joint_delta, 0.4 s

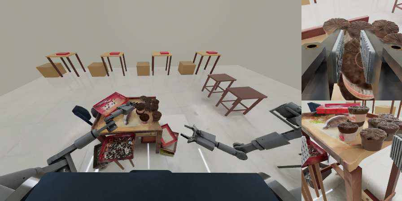R joints -65 46 -8 -92 69 -59 -20, 396 -243 159, 56 81 -14, 82 -57 0, 78. L joints 62 96 -59 -86 18 39 -45, 658 151 184, 84 -38 -38, -41 -91 2, 17. Torso joints 129. Base. Camera 57 2 745, 75 0 -66, 0 -100 0

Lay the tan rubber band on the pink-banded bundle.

R500500500500500500500502 L670458456437515466500502 B500500497
